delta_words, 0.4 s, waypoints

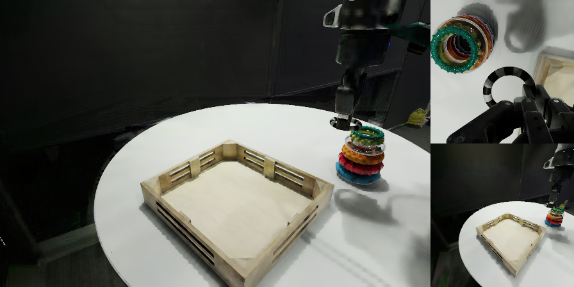R 249 207 437, -1 100 -2, -61 -2 -79, 11. Camera 376, -2 49 87, 100 4 0

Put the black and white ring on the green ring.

R right 51 up 6 away 21 tipaway 1 tipright 1 close 11
